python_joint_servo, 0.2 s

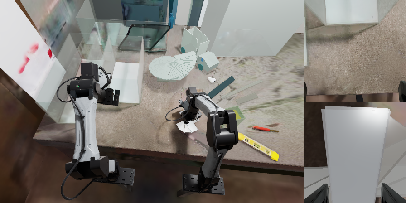R joints 11 111 75 -54 0 -20, 344 -161 25, 1 -1 -100, 52 -85 1, 56. L joints 12 78 99 -85 7 11, 277 270 303, 46 -2 -89, -1 -100 2, 98. Camera -127 35 937, 54 3 -84, 9 -100 2
right.servo_j([0.199, 1.941, 1.312, -0.935, 0.007, -0.350])
right.gripper.move(0.056)
left.servo_j([0.205, 1.358, 1.724, -1.475, 0.116, 0.191])
left.gripper.move(0.098)

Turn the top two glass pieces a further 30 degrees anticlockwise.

right.servo_j([0.197, 1.933, 1.313, -0.945, -0.002, -0.343])
